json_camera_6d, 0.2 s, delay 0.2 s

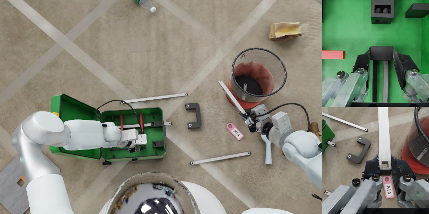R 318 23 1140, -36 -33 87, 86 -49 16, 14. L -84 184 1405, 41 25 88, 8 95 -31, 28. Camera 1425, 0 -30 -95
{"right": {"position": [0.318, 0.023, 1.140], "rotation": [-0.372, -0.807, -0.458, 0.857, -0.488, 0.163], "gripper": 0.014}, "left": {"position": [-0.084, 0.184, 1.405], "rotation": [0.909, -0.191, -0.370, 0.076, 0.949, -0.305], "gripper": 0.028}}

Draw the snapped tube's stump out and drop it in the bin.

{"right": {"position": [0.377, -0.061, 1.155], "rotation": [-0.086, -0.909, -0.407, 0.992, -0.114, 0.046], "gripper": 0.000}, "left": {"position": [-0.084, 0.184, 1.405], "rotation": [0.909, -0.191, -0.370, 0.075, 0.949, -0.305], "gripper": 0.015}}
